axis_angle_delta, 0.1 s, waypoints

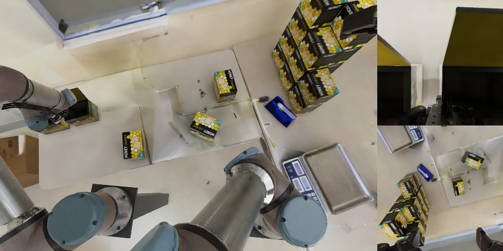R 366 -357 841, 46 -1 -89, 7 100 2, 88. L 464 714 109, 6 -7 -100, 25 -96 8, 9. Camera 66 -21 1192, 30 4 -95, 1 -100 -3

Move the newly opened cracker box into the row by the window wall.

left position: 0.1 0.0 -0.4; rotation: -0.19 -0.52 0.83 0.4; gripper: 3.9
